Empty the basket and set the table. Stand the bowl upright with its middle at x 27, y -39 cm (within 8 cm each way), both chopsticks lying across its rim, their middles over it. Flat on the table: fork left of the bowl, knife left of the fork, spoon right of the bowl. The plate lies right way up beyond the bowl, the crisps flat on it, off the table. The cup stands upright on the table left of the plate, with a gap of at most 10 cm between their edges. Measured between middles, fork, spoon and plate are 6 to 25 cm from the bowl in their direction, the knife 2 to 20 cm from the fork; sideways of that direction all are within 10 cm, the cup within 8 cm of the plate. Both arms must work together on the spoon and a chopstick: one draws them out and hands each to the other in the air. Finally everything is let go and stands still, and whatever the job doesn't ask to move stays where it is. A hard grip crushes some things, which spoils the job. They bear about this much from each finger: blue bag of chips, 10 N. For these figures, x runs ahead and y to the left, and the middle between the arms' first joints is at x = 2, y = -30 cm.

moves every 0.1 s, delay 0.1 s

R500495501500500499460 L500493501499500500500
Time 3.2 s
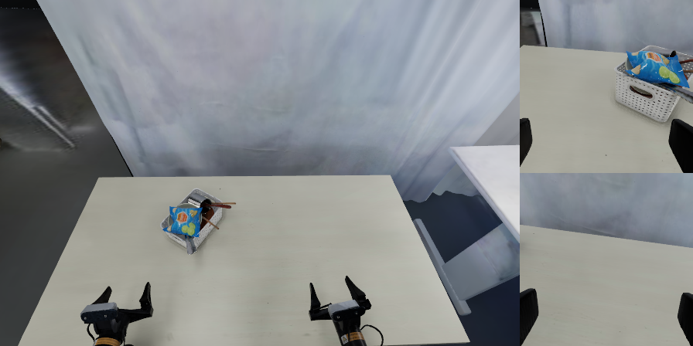C549 R556695316485518597598492517100 L414697310492527596600497509100

R500490502500500499460 L499485502498499499500
R500485503499500498460 L499472505496498499500
R500480503500500498465 L498462508494497498500
R500484503500500498478 L498470507495498499500
R500482504499500497492 L499472512492498498500
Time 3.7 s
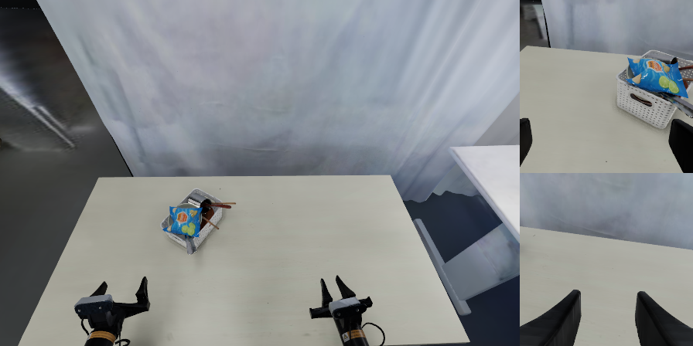C549 R556691316485519597598492517035 L414688311490532594599496511100

R500479506498500496500 L498473516489497498500
R500469512497500494500 L499470525486497498500
R500463518495500492500 L501470530485497497500
R500463523494500491500 L505477535484498498500
R500467527493499491500 L509483538484499497500
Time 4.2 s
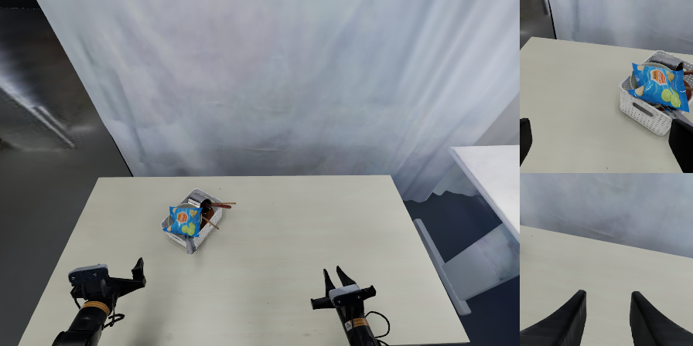C549 R555680320485524596597487519030 L413676320488548587599497516100

R500479520494500493500 L508491528488500498500
R497482524494498493500 L510496528489500500500
R493483530492497492500 L515499532487501500500
R492484528493497493500 L514500529489501499500
R488487530494496493500 L515503531489501500500
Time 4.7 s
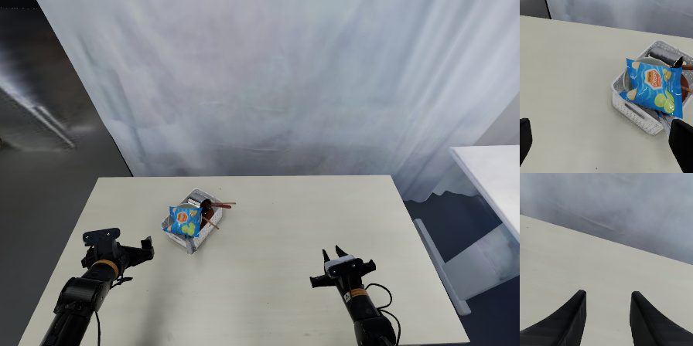C549 R553671330485534593595479523030 L416672333489564576599497516100

R485490533493494492500 L518507533487502501500
R485492532493494493500 L519507531488502500500
R481495533493493492500 L520511531488502501500
R478499534493492493500 L523515530488502501500
R476501535493491493500 L525516530488502501500
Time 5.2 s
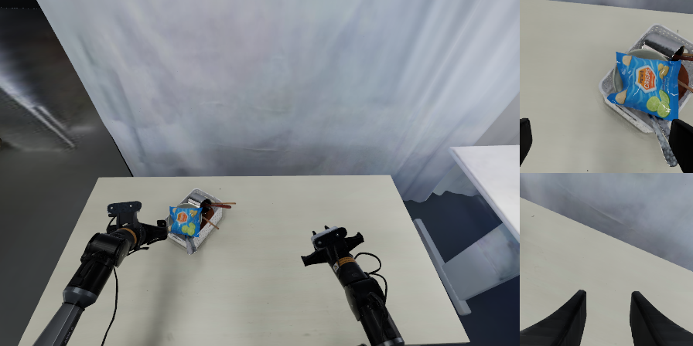C549 R547668343482545588590473533030 L422676347490576564599501513100

R474505534493491492500 L526520528488502501500
R472508533493491492500 L526522526488502502500
R470510533493491492500 L527524526488501502500
R480506523496494494500 L520517517492501501500
R479508521496494493500 L518516514493501501500
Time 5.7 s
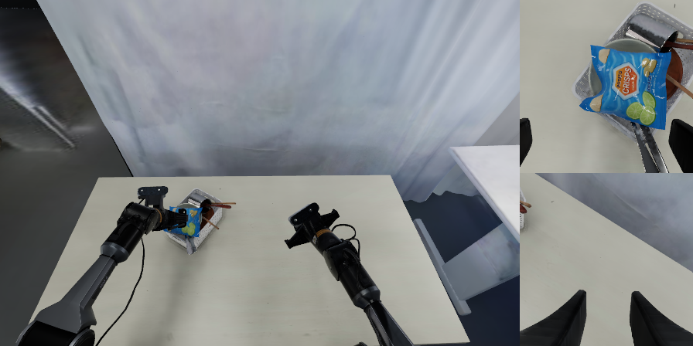C549 R535672356477556579583468546030 L432685359490586550599506509100

R476512523496493493500 L518517513493501502500
R471515526495492492500 L522520515492501502500
R478511519496494494500 L517516510494500501500
R477513518497493494500 L514514507495500501500
R475516519496492493500 L513513506496500501500
